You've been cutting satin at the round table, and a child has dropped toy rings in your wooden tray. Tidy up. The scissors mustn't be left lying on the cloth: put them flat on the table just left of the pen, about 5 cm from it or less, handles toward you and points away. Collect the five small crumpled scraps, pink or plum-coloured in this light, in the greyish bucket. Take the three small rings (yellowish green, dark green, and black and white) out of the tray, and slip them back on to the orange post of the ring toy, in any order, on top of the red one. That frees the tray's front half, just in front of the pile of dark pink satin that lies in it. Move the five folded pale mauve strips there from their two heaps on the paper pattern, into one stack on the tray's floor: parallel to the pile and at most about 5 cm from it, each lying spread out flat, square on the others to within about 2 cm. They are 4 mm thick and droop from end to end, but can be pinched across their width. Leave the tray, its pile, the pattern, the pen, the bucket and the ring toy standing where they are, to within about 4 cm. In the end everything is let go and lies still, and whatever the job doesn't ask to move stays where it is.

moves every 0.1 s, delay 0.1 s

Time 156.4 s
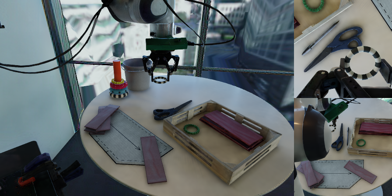C528 R511573426501600501400501497059e438463339

R468480522498504501490
R468480523498504501490
R466479527498504501490
R472480522498504501490
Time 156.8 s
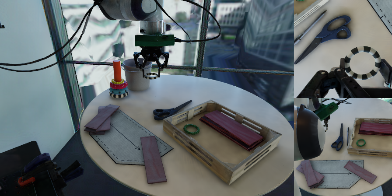C528 R502571433500600502400500499059e435463342

R472479525498504501490
R472480527498504501490
R469480531498504501490
R475482526498504501490
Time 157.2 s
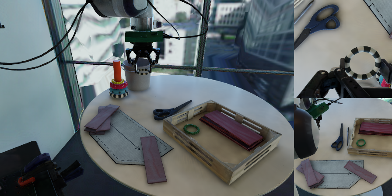C528 R494569441500600502400500501059e433463344

R474484528498504501490
R473485530498504501490
R470486534498504501490
R477487528498503501490
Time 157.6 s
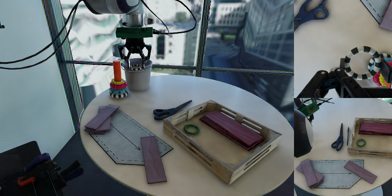C528 R485567449500600502400500503059e430464347

R476487530498504501490
R475487531498504501490
R474486532498504501490
R470486536498504501490
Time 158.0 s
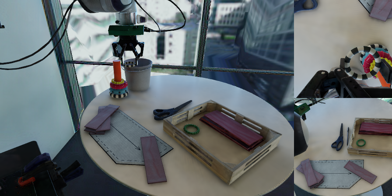C528 R478566457500600502400500505059e429466351

R470486536498504501490
R475487530498504501490
R479488527498503500490
R483489523498503500490
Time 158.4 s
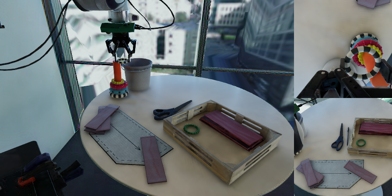C528 R469565466500600502400500506059e427469355

R485488520498503501490
R489489515498502501490
R490488513498502501490
R491488511
